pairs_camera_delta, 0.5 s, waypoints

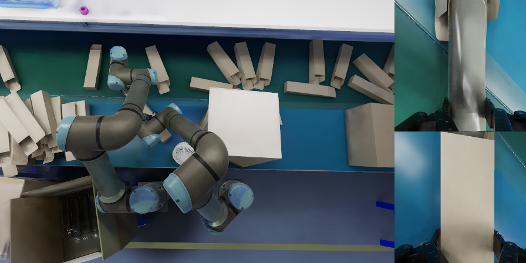R -256 -52 1208, 14 3 99, 73 -68 -8, 67. L -439 -261 1248, -24 34 91, -72 58 -40, 48. Camera 1194, 3 -25 -97

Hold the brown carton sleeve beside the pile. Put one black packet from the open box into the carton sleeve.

R: position x=+0 y=+0 z=-1 rotation rx=+0.0 ry=+0.0 rz=+0.0 grip=+1 | L: position x=+39 y=+43 z=-4 rotation rx=+1.4 ry=-1.0 rz=+0.4 grip=-15
